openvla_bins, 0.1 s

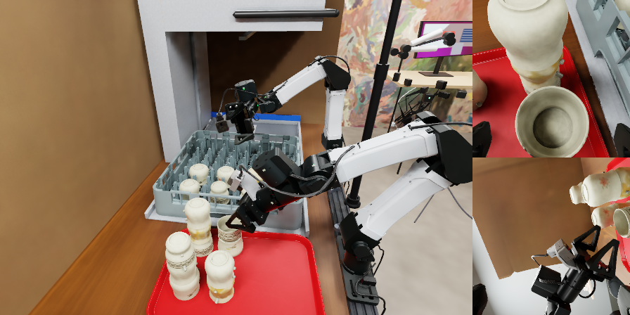R -8 -87 857, -33 56 -76, 29 83 48, 90. L 2 147 700, -71 43 56, 36 -46 81, 84. Camera 624, -2 -87 -49

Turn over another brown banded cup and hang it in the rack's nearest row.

128 128 128 128 128 128 245 126 132 130 127 129 127 230
